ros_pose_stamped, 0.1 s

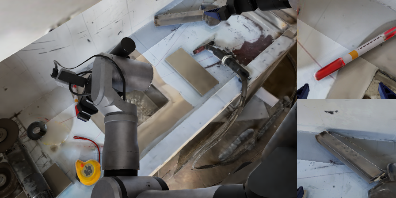R 435 -224 174, 79 12 -60, 14 -99 0, 103. L 493 273 47, 47 30 -83, 54 -84 0, 77. Camera 113 343 756, 33 -29 -90, -66 -75 0
right_pose: {position: {x: 0.4350, y: -0.2237, z: 0.1739}, orientation: {x: -0.892, y: -0.064, z: -0.447, w: 0.033}}
right_gripper: {position: 0.1034}
left_pose: {position: {x: 0.4928, y: 0.2728, z: 0.0469}, orientation: {x: -0.917, y: -0.269, z: -0.282, w: 0.083}}
left_gripper: {position: 0.0775}

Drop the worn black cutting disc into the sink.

left_pose: {position: {x: 0.5234, y: 0.3244, z: 0.0478}, orientation: {x: -0.892, y: -0.335, z: -0.284, w: 0.106}}
left_gripper: {position: 0.0777}
